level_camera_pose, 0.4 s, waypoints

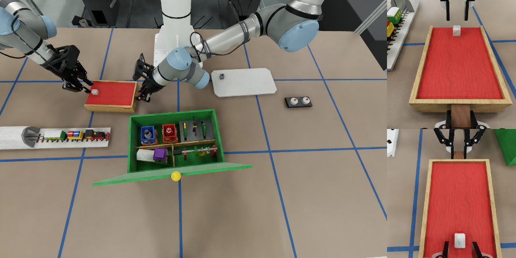R -427 619 473, 34 94 0, -1 0 -100, 37. L -219 670 471, -64 76 1, 2 0 100, 27. Camera 707, 4 91 42, 100 -5 0
R393655368534594500499500400037 L445667368436576501502500600027

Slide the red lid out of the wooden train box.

R396661368534594500499500400038 L445668368436577501502500600000
